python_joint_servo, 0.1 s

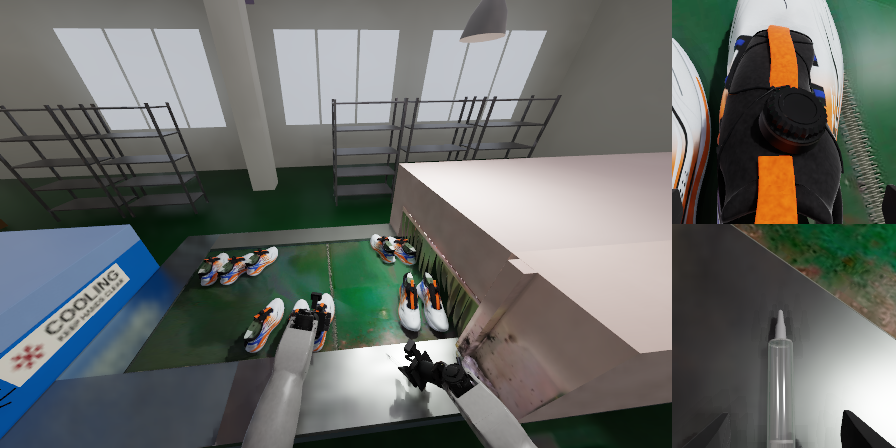R joints 10 -27 16 91 -1 -24 31, 486 -189 72, 51 49 -71, 69 -72 0, 49. L joints 8 4 -9 -80 1 51 5, 645 151 119, 58 -12 -80, -20 -98 0, 89. Torso joints -157. Base. Camera 149 61 928, 84 0 -54, -1 -100 -2
right.servo_j([0.168, -0.467, 0.272, 1.585, -0.015, -0.420, 0.534])
right.gripper.move(0.049)
left.servo_j([0.131, 0.073, -0.162, -1.403, 0.018, 0.885, 0.091])
left.gripper.move(0.089)
torso.move(-0.157)
base.move(0.000, 0.000, 0.000)

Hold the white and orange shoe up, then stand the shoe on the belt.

right.servo_j([0.161, -0.461, 0.278, 1.572, -0.013, -0.414, 0.534])
right.gripper.move(0.050)
left.servo_j([0.143, 0.072, -0.170, -1.378, 0.028, 0.885, 0.079])
